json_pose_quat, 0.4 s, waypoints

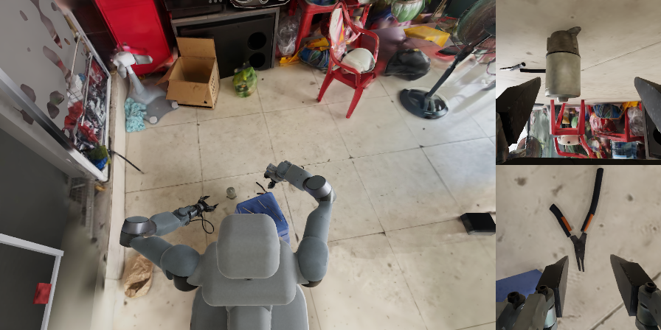R 591 -149 119, 10 22 -97, 85 -52 -3, 39. L 494 229 114, 59 -54 -60, 68 74 0, 80. Camera -103 -7 1639, 49 0 -87, -1 -100 -1
{"right": {"position": [0.591, -0.149, 0.119], "rotation": [0.071, -0.867, -0.483, -0.098], "gripper": 0.039}, "left": {"position": [0.494, 0.229, 0.114], "rotation": [0.416, 0.325, 0.834, -0.160], "gripper": 0.080}}

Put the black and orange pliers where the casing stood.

{"done": true}
